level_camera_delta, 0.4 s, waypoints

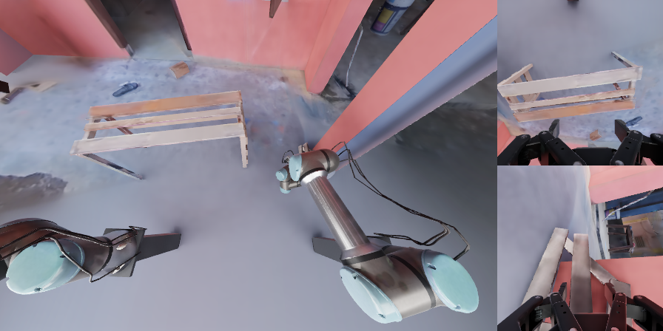R 441 983 489, 75 33 57, 33 -94 11, 64. L -574 209 279, 1 87 49, -100 0 2, 88. Camera 1069, -1 92 40, 100 1 0

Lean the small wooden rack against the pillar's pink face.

R459452468501532499501
